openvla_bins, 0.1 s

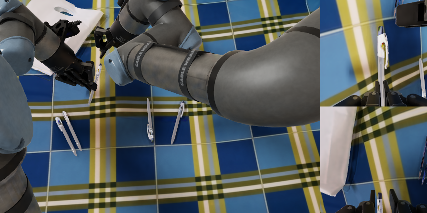R -153 -146 997, -50 39 78, 86 36 37, 24. L -191 -57 971, 49 51 71, 86 -15 -48, 8. Camera 844, 1 -52 -86

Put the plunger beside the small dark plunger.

129 128 128 128 128 128 70 128 128 128 128 128 128 0
